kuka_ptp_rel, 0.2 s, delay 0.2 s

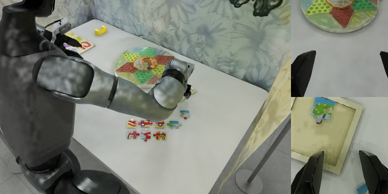R joints -58 -45 34 20 77 55 -19, 373 -178 30, 53 8 -84, 14 -99 0, 42. L joints -3 39 34 -51 -17 75 -57, 234 187 127, 65 -48 -58, -59 -81 1, 81. Camera -156 -451 579, 55 46 -70, 64 -77 0

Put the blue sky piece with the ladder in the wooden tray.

R: PTP_REL {A1 3.09, A2 -6.03, A3 3.14, A4 -2.10, A5 -6.18, A6 -6.34, A7 12.63}
R: GRIP(42.6)
L: GRIP(81.7)
